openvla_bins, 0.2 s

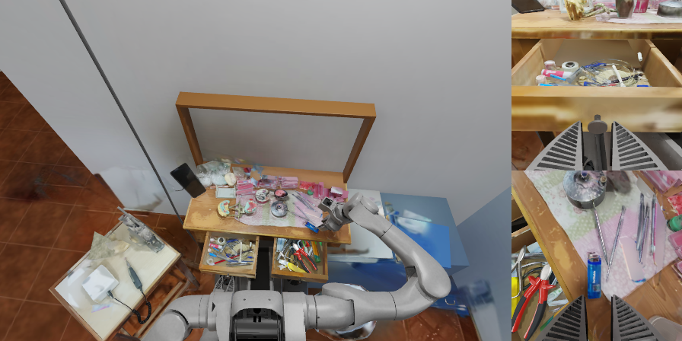R 303 248 1335, -21 37 90, 59 -69 42, 31. L -132 503 1349, 11 -40 91, 99 8 -8, 35. Camera 1334, -2 -56 -83

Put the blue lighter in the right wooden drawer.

127 128 129 128 127 128 67 128 128 128 128 128 128 77
